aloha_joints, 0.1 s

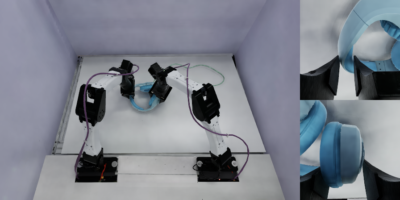R joints 36 130 110 -58 3 66, 369 -3 55, 18 8 -98, -48 -86 -16, 54. L joints -18 117 88 -45 5 -19, 391 151 50, 24 -17 -96, -2 -99 17, 24. Camera -173 35 952, 51 0 -86, 0 -100 0
[-0.321, 2.043, 1.542, -0.787, 0.086, -0.323, 0.25, 0.632, 2.274, 1.918, -1.013, 0.047, 1.144, 0.56]

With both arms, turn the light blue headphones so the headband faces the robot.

[-0.314, 2.077, 1.547, -0.775, 0.093, -0.318, 0.00, 0.633, 2.281, 1.915, -1.009, 0.038, 1.129, 0.13]
